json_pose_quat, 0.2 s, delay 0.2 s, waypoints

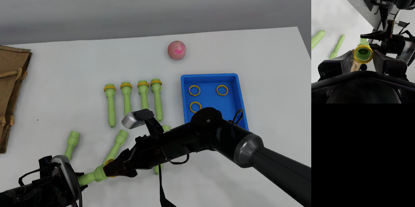R 245 97 221, -17 87 -46, -39 37 84, 39. L 222 187 174, 28 -46 -84, 94 30 15, 22. Camera 166 18 747, 38 -4 -92, -8 -100 0
{"right": {"position": [0.245, 0.097, 0.221], "rotation": [0.030, -0.216, 0.826, 0.519], "gripper": 0.039}, "left": {"position": [0.222, 0.187, 0.174], "rotation": [0.261, 0.585, 0.762, -0.099], "gripper": 0.022}}

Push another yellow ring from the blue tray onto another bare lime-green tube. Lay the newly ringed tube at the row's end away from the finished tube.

{"right": {"position": [0.242, 0.109, 0.214], "rotation": [0.030, -0.219, 0.826, 0.519], "gripper": 0.000}, "left": {"position": [0.222, 0.186, 0.175], "rotation": [0.260, 0.589, 0.759, -0.103], "gripper": 0.000}}
